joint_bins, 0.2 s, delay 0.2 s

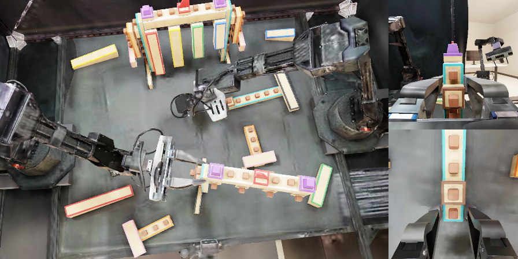R joints -12 29 6 -6 69 -19, 102 -89 15, 5 -25 -97, -99 -17 0, 31. L joints -18 16 47 -3 -78 3, -146 3 230, -26 -92 29, -96 26 -1, 31. Camera -273 25 910, 32 -2 -95, -11 -99 -1

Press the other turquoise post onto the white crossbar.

132 116 124 133 129 134 0 128 128 129 128 128 128 0
